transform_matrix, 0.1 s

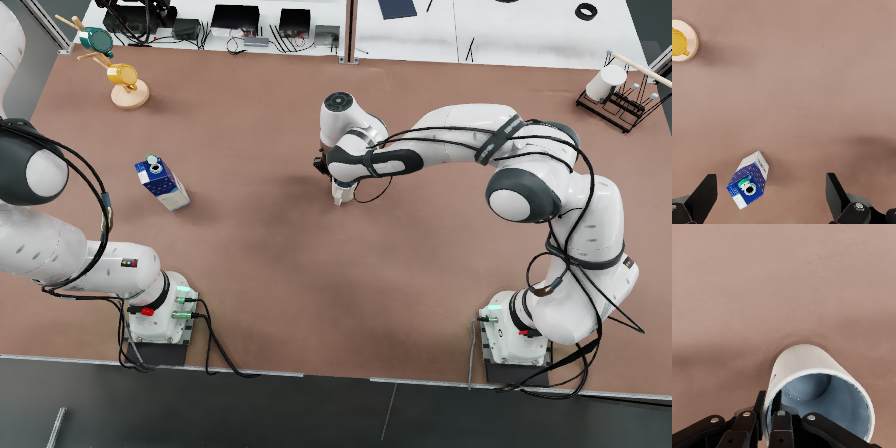R 396 34 87, -3 2 -100, -13 -99 -1, 10. L 533 477 517, 4 1 -100, 4 -100 -1, 89. Camera -175 4 1117, 37 1 -93, 6 -100 1
right matrix: 0.990 -0.134 -0.031 0.396 -0.134 -0.991 0.016 0.034 -0.033 -0.012 -0.999 0.087; gripper: 0.010
left matrix: 0.999 0.035 0.037 0.533 0.035 -0.999 0.010 0.477 0.037 -0.009 -0.999 0.517; gripper: 0.089

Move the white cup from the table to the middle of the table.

right matrix: 0.989 -0.150 0.002 0.405 -0.150 -0.989 -0.001 0.037 0.002 0.000 -1.000 0.081; gripper: 0.000
